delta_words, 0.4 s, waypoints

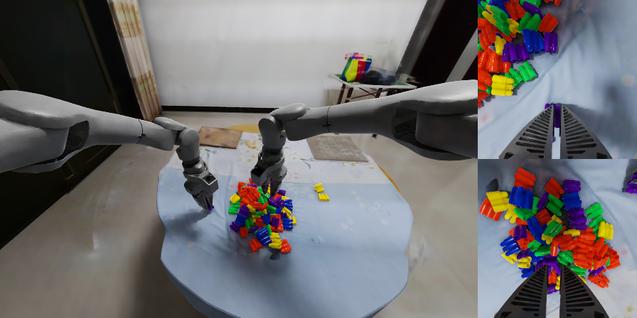R 120 567 554, 6 99 15, -75 -6 66, 23. L -132 622 532, 11 99 3, -66 10 -74, 11. Base. Camera 664, 0 58 81, 100 0 0

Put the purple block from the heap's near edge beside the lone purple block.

R left 1 down 1 near 2 tipaway 0 open 1 L left 1 down 1 tipaway 0 open 19 B500500500
